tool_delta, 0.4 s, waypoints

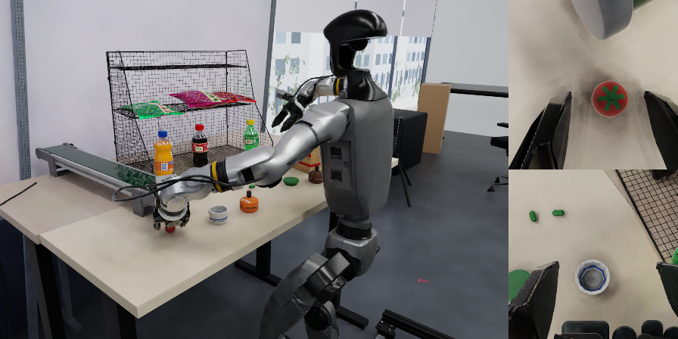R 86 283 1308, -66 71 -25, -35 0 94, 70. L -197 423 837, -23 76 60, 93 0 36, 49. Camera 443, 0 32 95, 100 -1 0

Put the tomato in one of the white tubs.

R500500500500500500499 L500500500500500500451
